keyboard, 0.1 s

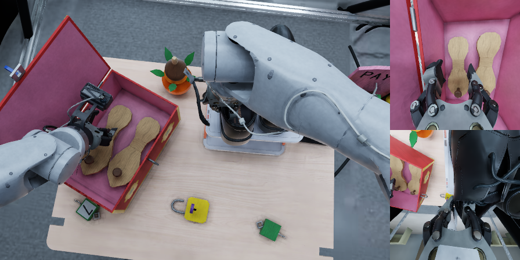R 63 695 224, 0 100 -1, 100 0 0, 11. L -244 827 218, 16 86 49, 88 10 -47, 53. Camera 943, 0 97 24, 100 0 0

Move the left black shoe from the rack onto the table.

R> r12 s3 x11
